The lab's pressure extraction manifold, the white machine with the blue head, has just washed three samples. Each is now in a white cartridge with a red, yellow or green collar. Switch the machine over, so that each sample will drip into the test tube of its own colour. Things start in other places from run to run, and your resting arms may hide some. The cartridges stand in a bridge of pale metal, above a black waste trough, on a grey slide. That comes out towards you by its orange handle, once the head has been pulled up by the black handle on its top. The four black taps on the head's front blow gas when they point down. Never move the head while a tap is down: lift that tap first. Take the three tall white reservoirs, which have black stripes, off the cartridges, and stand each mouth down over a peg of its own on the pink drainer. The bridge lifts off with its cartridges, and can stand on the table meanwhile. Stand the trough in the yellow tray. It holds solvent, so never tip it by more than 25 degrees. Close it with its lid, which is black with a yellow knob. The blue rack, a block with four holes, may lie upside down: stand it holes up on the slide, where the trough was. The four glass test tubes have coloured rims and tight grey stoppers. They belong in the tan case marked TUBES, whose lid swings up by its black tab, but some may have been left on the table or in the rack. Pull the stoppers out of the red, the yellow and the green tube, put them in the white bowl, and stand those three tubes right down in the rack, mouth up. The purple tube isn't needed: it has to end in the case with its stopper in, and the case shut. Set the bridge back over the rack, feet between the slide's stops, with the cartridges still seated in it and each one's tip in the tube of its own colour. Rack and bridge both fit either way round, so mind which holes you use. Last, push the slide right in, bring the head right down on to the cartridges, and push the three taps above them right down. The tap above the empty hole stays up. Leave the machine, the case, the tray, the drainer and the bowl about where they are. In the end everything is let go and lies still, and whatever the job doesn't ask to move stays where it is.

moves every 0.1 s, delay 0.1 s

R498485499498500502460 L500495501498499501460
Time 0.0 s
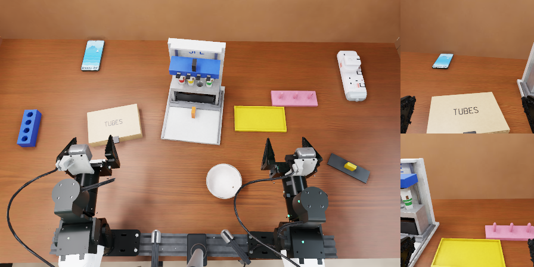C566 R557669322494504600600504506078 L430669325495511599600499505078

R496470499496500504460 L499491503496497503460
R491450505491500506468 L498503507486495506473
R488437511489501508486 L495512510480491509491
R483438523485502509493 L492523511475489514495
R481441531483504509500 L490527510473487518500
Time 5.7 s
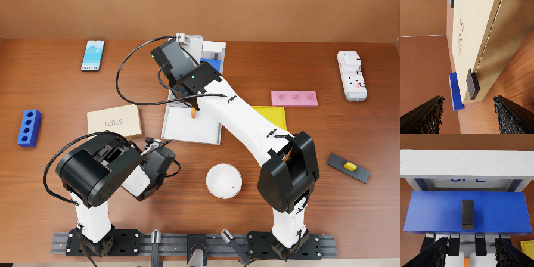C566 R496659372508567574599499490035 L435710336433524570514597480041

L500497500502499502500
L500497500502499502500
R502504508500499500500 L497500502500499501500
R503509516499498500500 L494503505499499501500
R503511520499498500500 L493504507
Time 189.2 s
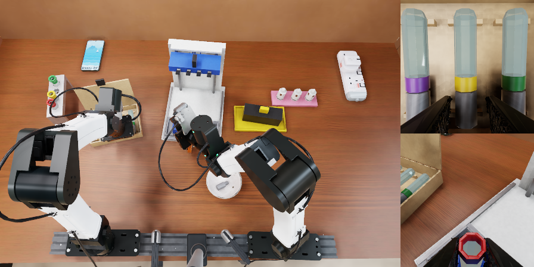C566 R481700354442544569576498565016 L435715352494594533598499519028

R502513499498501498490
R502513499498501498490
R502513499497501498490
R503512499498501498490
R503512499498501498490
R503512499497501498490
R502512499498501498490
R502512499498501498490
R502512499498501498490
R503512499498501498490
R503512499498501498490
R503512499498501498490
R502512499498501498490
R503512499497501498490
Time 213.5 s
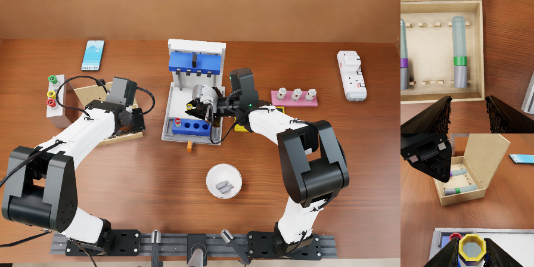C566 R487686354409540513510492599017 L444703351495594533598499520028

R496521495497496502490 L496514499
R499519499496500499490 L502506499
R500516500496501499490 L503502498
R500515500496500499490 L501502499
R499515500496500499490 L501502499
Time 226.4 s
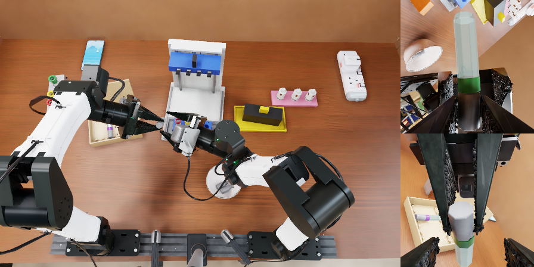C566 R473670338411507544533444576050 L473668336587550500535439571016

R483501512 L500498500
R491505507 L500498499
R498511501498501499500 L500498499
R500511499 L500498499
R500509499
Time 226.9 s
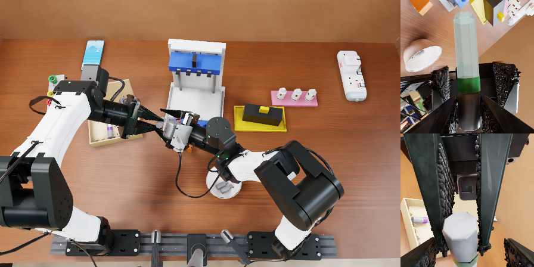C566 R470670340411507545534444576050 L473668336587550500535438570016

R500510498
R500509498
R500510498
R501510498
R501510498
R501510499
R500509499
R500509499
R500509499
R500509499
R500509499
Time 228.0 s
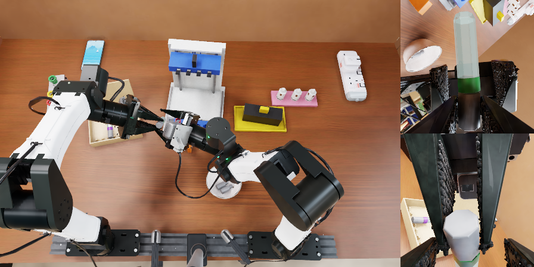C566 R470670340411507545534444576050 L473667335587549500535438570016

R500509499
R500506499
R500503499
hold
hold
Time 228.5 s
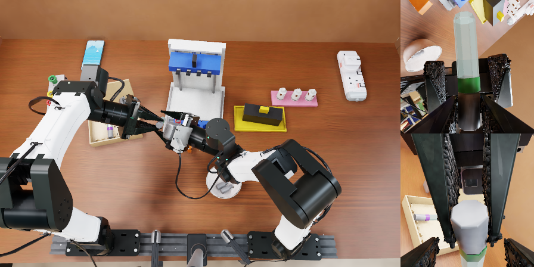C566 R470672339411509545534445576050 L473667335587549500535438570016

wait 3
R500501500500500500460
R500501500500500500460
R500501500500500500471
R500501499500499500484
R500501499500499500484
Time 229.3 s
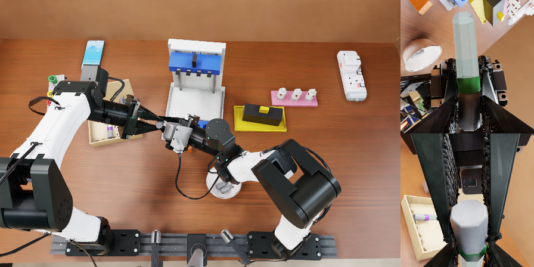C566 R471672340411508546534445576016 L473667335587549500535438570016

R500501499500499500484
R503507502498501498490 L502490503497501498490
R505514505497503497490 L504480505494502495490
R509522508495507496490 L505472507492500490490
R513530512493511495490 L506469511493497485490
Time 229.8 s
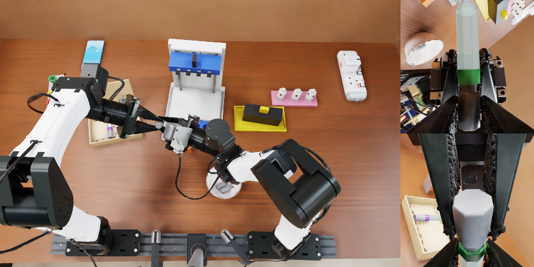C566 R471674340412510547535445576016 L474664335588547497534442574016

R514528512494513497490 L503475504501498481490
R513520513495514499490 L500481498508499477490
R509512510497513501490 L502491493510497486490
R505505507499511503490 L505495491511494496490
R503501505500510504490 L506492491498490502490
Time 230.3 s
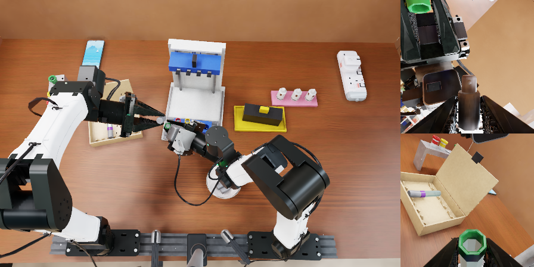C566 R475683342420514558545449574016 L476658334595530504520427565016

R503502504499509504490 L505496492484487505490
R504502504499509504490 L498505501478491497490
R504501504499509504490 L490511506479495489490
R503501504499506502490 L493514507485498492490
R503501504499504501490 L497514506489499497490
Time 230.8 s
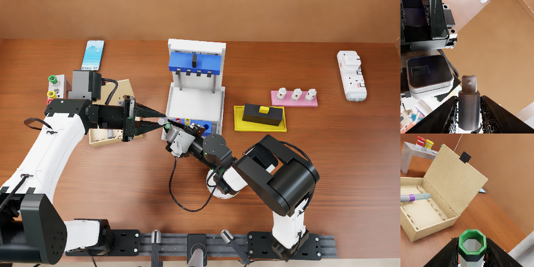C566 R475683342425510565554451569016 L476656333596526507512436576016

R502500503 L500509503494499500490
R501500502 L499507503495499500490
L499507503496499500490
L499507503496499500490
L499507503496499500490
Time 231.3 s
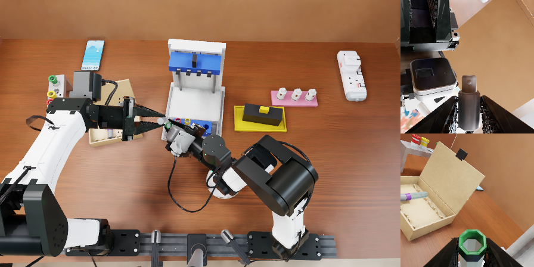C566 R476683343426510567555452568016 L476657333596526507511438578016

L499507503497499500490
L499507503
L499506502497500500490
L499506502497500500490
L499505502497500500490
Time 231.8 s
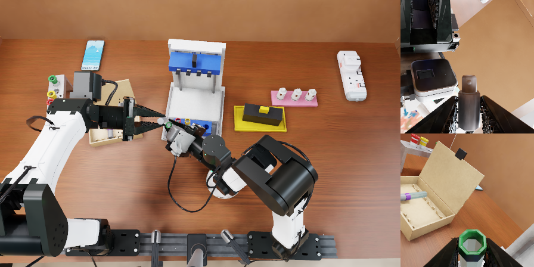C566 R476683343426510567555452568016 L476657333596526507511439578016

L499505503
L499505503
L499505503
L499505503
L499505503
L499504503
L499501503
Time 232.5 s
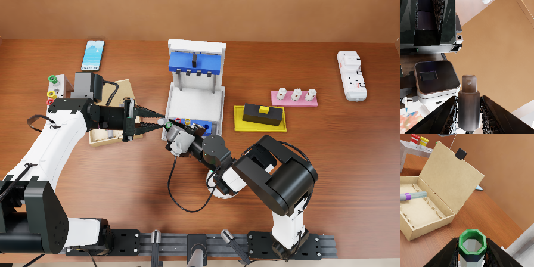C566 R476683343426510567555452568016 L476659333596526506511441580016

L499499502
L499499502
L499499502
L499499502
L499499502
L499499502
L499499502
L500498502
L500498502
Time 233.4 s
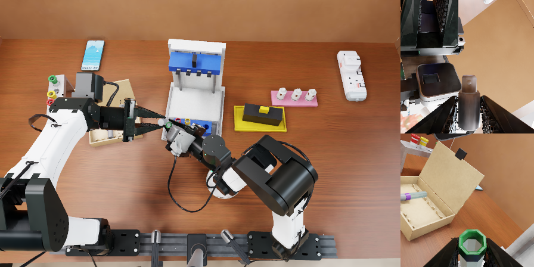C566 R476683343426510567556452568016 L476659333596526506511441580016

L500498502
R511492505502501501490 L499498502
R521485509504502503490 L499498502
R539483520503507501490 L500497502
R552483530500512499490 L500497502
R561476534501515499490 L495492505504499501490
R565472533502517500490 L489487508507499502490
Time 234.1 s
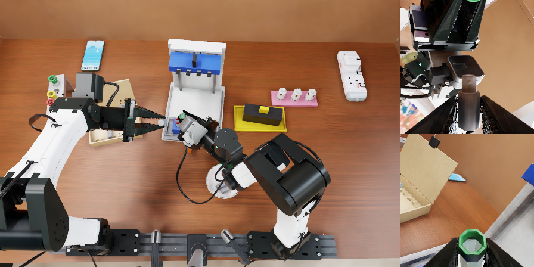C566 R494678354439509579566452558016 L476659333596527505512442580016

R570475529502518500490 L501497504513506508490
R573479525501518500490 L514511500518513514490
R576485520501519500490 L526526495522519520490
R577489516501519500490 L530534494524522524490
R577492511502518500490 L528536494525522526490
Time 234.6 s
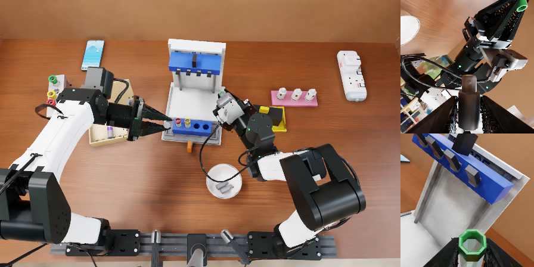C566 R523672364462508592580452537016 L484662330592538494533432565016

R577492507502519499490 L525537494526522526490
R570494501502517499490 L523535493526523525490
R564493498503515499490 L521535495527524524490
R553497495502513499490 L520533496528524523490
R545498493501511499490 L518531496528525522490
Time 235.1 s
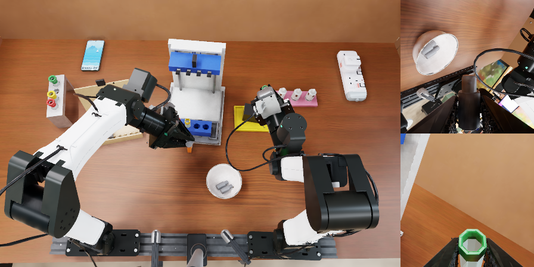C566 R553672366488507599587452514016 L497675322574564479567431527016

R532496492502507499490 L518528497529525520490
R525492492503505499490 L517527499529526519490
R512499494501503499490 L516525499529526519490
R504507496498502500490 L516524500529527518490
R501507497 L516521500530527517490
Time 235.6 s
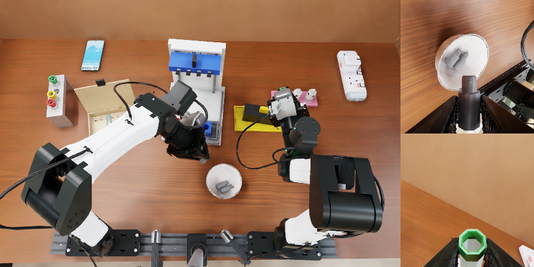C566 R562672364496507600588452507016 L506685314550583477581445479016

R502507497 L516519500530528516490
R502506497 L516516500530528516490
R501505497 L517514501530528515490
R501505497 L518512501529528514490
R501505497 L518510501529528514490
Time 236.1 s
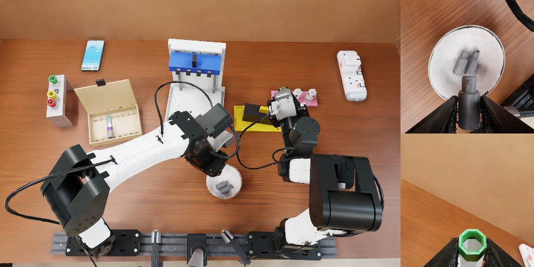C566 R562673364497507600588452506017 L515692306529595488569471434016

R501505497 L512519499527526514490
R501504496 L506528498524524514490
R501504496 L498537503518515512490
R501504496 L491544506512508510490
R501504496 L489538508508503508490
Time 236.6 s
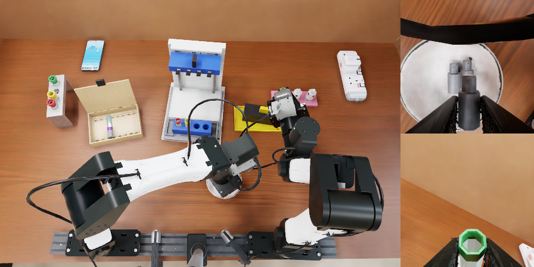C566 R562673364497508600588452507017 L520703301519598502548493412016

R501504497 L490528507506501506490
R501504497 L493516506505499504490
R501504497 L494509506505496503490
R501503497 L494507505504496503490
R501504497 L494506505504497503490
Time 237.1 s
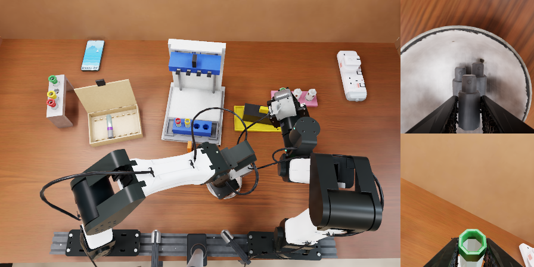C566 R562673364497508600588452507017 L519709301517599504547495412016

R501503497 L495506505504497503490
R501503497 L495506505504497503490
R501503497 L495506505504497503490
R501503497 L495505505504497503490
R501502497 L495505505504498503490
R501502497 L495505503504498502490
R501501498 L496505503503498502490
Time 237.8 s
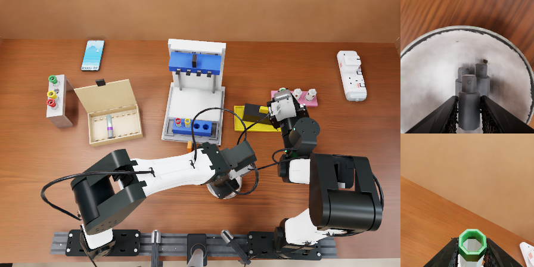C566 R562674364497508600588453507017 L519709302516599505548497413016

L495504502503498502490
L496502503503499502490
L496502503502499502490
L497502503502499502490
L497502503502499502490
L497502503502499502490
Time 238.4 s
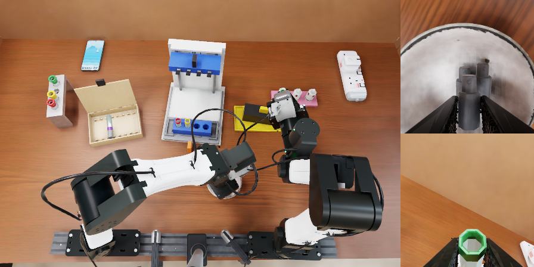C566 R562675364497509600588453507017 L518709302516599506549497413016

L497502503502499501490
R501498500 L497502503502499501490
L497502502
L497502502
R500498500 L497502502
L497502502
L497502502
R500498500 L498501502
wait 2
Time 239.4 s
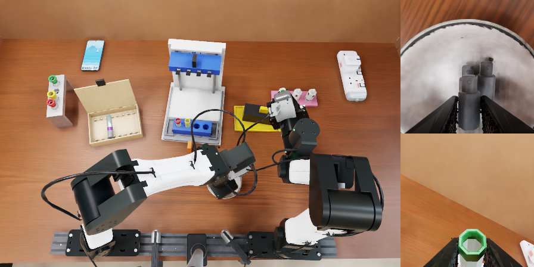C566 R562675364497509600588453507017 L518710302514599507549499413016

hold
R500498500
L500500500501500500514
L500500500501500500513
L500500500500500500511
hold
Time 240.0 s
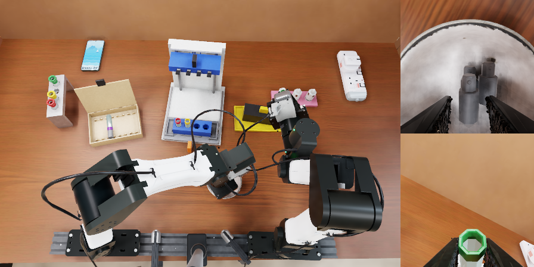C566 R562674363497509600588453507017 L518710303514599508549500413027

hold
hold
L506476503502500497500
L511452506504500493500
L510434517504499492540
L510421528505497490540
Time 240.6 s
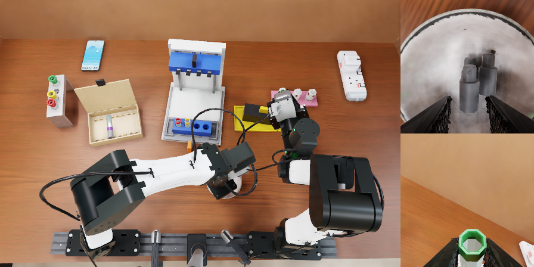C566 R562674363497509600588453507017 L517701303513599507550500413057

L502423539503494491526
L492430546501492493509
L483440553501490494500
L478447558501489494500
R486498504499495502490 L469458561501488495500
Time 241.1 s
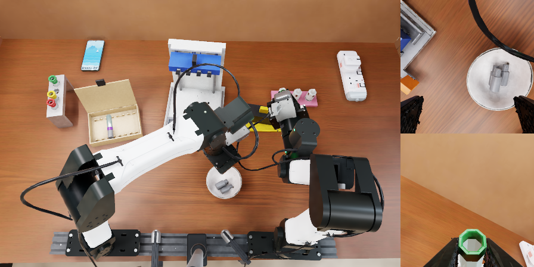C566 R562674363497509600588453507017 L512678322516598512562500422075

R472497507498490504490 L463466563501487495500
R448498506496483509490 L456473560501487496500
R432497505496479513490 L453474559501487495500
R421499498493476517490 L448477555502487496500
R418502493490476518490 L445479552502487496500
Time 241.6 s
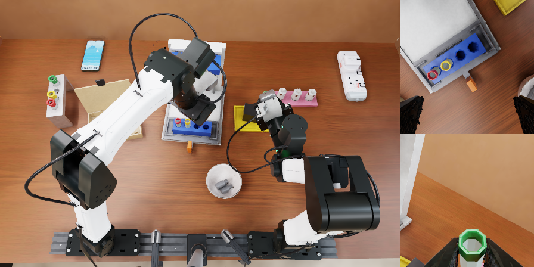C566 R544678364477517596588462527017 L493668349515597518580499440075

R417505487487476518490 L439482547502487496500
R417504483487477518490 L437484545503487496500
R425505480486479516490 L433485539503488496500
R433508478485481514490 L432486535503488497500
R450518479487486511490 L429487529503488497500
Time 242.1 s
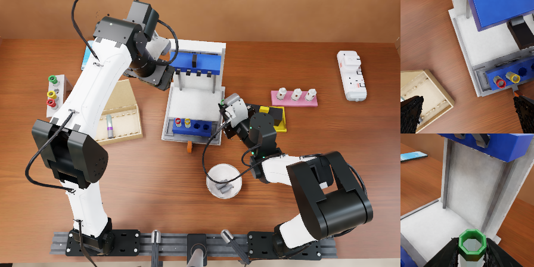C566 R510683356445526579580488559017 L461662371511596525593499463075

R462525480489489509490 L427488526503488497500
R477528486491493506490 L425490519503488497500
R487529489492495503490 L424491516503488497500
R496522495495499501490 L423493511504489498500
R501516499496501500490 L423495510505489498500
